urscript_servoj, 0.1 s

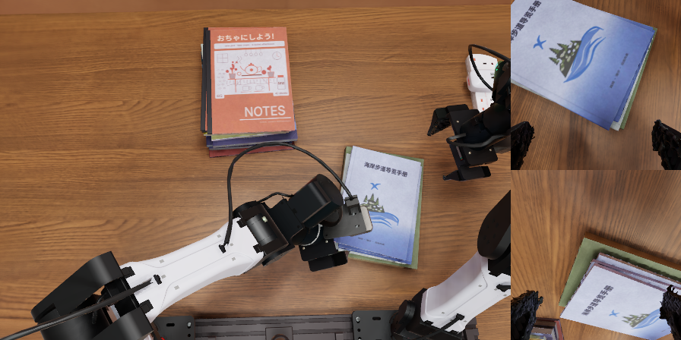R joints -21 110 87 -75 -13 57, 324 -339 111, -1 24 -97, -98 -18 -3, 89. L joints -60 92 54 -14 12 18, 183 -119 112, 12 -63 -77, -98 -17 -2, 89. Camera 32 35 897, 32 -1 -95, -3 -100 0
servoj([-0.3714, 1.9231, 1.5211, -1.3167, -0.2320, 0.9970]) # right
rq_move(2) # right
servoj([-1.0389, 1.6104, 0.9477, -0.2492, 0.2093, 0.3058]) # left
rq_move(3) # left

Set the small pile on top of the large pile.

servoj([-0.3722, 1.9556, 1.5209, -1.3179, -0.2268, 0.9971]) # right
rq_move(0) # right
servoj([-1.0556, 1.6286, 0.9175, -0.2475, 0.1999, 0.2879]) # left
rq_move(0) # left
